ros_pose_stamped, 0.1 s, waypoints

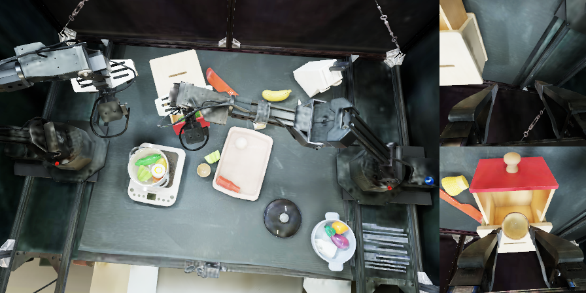R 149 115 137, 35 14 -93, -34 94 1, 40. L 166 300 193, 30 9 -95, -35 94 -2, 59. Camera -185 -8 854, 27 2 -96, 7 -100 0
right_pose: {position: {x: 0.1485, y: 0.1155, z: 0.1374}, orientation: {x: -0.166, y: 0.968, z: 0.040, w: 0.186}}
right_gripper: {position: 0.0397}
left_pose: {position: {x: 0.1664, y: 0.2999, z: 0.1932}, orientation: {x: -0.178, y: 0.971, z: 0.020, w: 0.156}}
left_gripper: {position: 0.0595}

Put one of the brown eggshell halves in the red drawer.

right_pose: {position: {x: 0.1548, y: 0.1187, z: 0.0981}, orientation: {x: -0.167, y: 0.967, z: 0.040, w: 0.187}}
right_gripper: {position: 0.0264}
left_pose: {position: {x: 0.1663, y: 0.2994, z: 0.1931}, orientation: {x: -0.177, y: 0.972, z: 0.021, w: 0.155}}
left_gripper: {position: 0.0606}
